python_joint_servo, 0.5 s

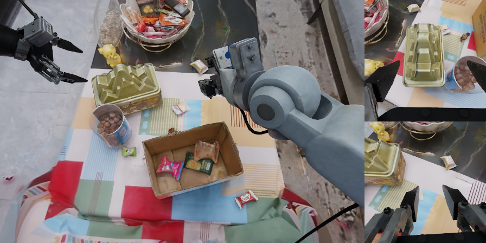R joints 65 48 -91 97 132 -38 22, 632 -95 212, 59 32 -74, 47 -88 0, 37. L joints 114 44 -77 -62 -74 21 71, 627 227 254, 25 -62 -74, -93 -37 -1, 96. Camera 289 -48 706, 40 2 -92, 6 -100 0
right.servo_j([1.139, 0.842, -1.592, 1.691, 2.300, -0.664, 0.380])
right.gripper.move(0.037)
left.servo_j([1.993, 0.776, -1.350, -1.077, -1.289, 0.369, 1.231])
left.gripper.move(0.096)

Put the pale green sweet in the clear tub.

right.gripper.move(0.038)
left.servo_j([1.964, 0.748, -1.339, -1.099, -1.274, 0.370, 1.248])
